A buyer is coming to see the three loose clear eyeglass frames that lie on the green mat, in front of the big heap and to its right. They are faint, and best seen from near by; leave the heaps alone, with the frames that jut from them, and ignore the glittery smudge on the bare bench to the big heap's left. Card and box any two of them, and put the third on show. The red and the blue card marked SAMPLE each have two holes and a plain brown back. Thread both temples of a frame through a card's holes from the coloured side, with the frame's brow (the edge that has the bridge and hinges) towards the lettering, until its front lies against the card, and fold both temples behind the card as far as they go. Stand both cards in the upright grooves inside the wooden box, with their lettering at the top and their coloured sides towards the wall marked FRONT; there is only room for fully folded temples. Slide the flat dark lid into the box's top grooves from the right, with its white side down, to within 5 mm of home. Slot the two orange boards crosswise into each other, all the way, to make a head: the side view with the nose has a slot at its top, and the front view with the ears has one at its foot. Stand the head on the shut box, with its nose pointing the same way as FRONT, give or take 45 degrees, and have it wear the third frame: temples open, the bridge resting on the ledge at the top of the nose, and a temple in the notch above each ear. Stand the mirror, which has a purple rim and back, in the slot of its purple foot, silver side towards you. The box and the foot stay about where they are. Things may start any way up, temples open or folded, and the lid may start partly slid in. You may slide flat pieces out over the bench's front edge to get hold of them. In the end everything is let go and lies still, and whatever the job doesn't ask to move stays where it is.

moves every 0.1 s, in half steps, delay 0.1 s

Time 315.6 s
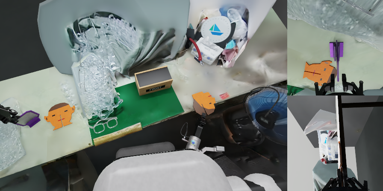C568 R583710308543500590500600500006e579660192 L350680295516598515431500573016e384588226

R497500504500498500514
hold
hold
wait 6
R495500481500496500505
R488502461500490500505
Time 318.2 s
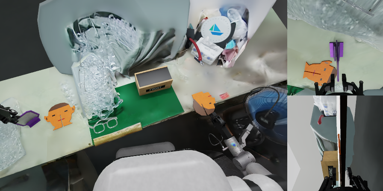C568 R596711308450500586498600499024e621642211 L350680295516598515431500573016e384588226

R514498535503474496500
R497496538502486498500
R487496540
R484498524e488516500
R488498510e489512492
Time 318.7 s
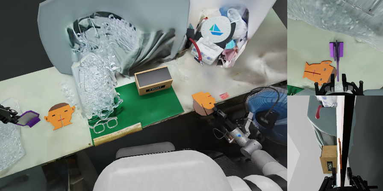C568 R595710315439500580501600500024e622644221 L350680295516598515431500573016e384588226

R497498504500502502476
R496502497498500500476
R498502498500500500486
hold
hold
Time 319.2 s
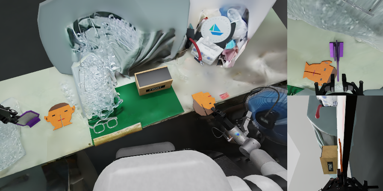C568 R595710316440500580500600500004e622644219 L350680295516598515431500573016e384588226

hold
R503482492
R508462487
R511430486
R511408484
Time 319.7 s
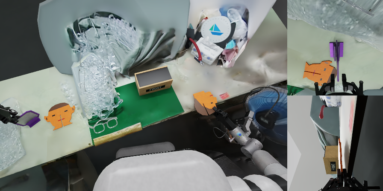C568 R596702315441499581499600501004e624640217 L350680295516598515431500573016e384588226

R505440485
R498486487e506482487
R499504494e496502489
hold
hold
